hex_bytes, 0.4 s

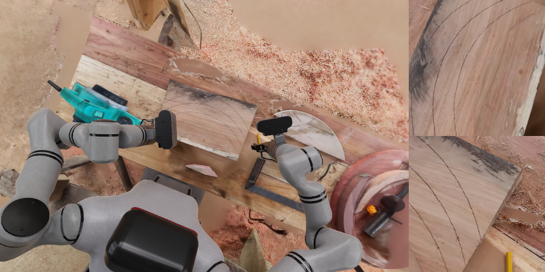R 222 838 -105, 0 100 0, 98 0 20, 63. L -117 788 -61, 29 96 -5, 5 -6 -100, 53. Camera 920, 0 100 -9, 100 0 0

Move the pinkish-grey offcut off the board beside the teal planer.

80080080080080080000085E8F48747A27CC898316
